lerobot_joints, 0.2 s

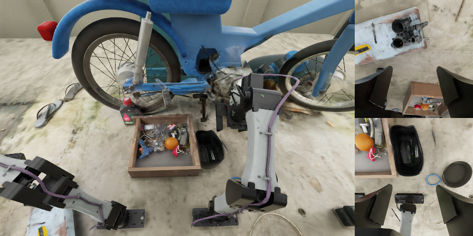R joints -11 86 113 -90 -6 -9, 269 -246 327, 46 2 -89, -1 -100 -3, 87. L joints 73 109 118 -87 -5 -31, 107 546 232, -3 20 -98, 97 26 3, 87. Camera -91 -12 820, 64 -4 -76, -2 -100 3
{"right_j1.pos": -11.2, "right_j2.pos": 86.2, "right_j3.pos": 113.4, "right_j4.pos": -90.4, "right_j5.pos": -6.0, "right_j6.pos": -8.8, "right_grip.pos": 100, "left_j1.pos": 73.0, "left_j2.pos": 109.2, "left_j3.pos": 117.6, "left_j4.pos": -87.4, "left_j5.pos": -4.8, "left_j6.pos": -31.4, "left_grip.pos": 100}

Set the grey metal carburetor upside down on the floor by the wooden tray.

{"right_j1.pos": -11.2, "right_j2.pos": 86.2, "right_j3.pos": 113.4, "right_j4.pos": -90.4, "right_j5.pos": -6.0, "right_j6.pos": -8.8, "right_grip.pos": 100, "left_j1.pos": 76.3, "left_j2.pos": 110.5, "left_j3.pos": 115.7, "left_j4.pos": -88.2, "left_j5.pos": -5.9, "left_j6.pos": -34.7, "left_grip.pos": 100}
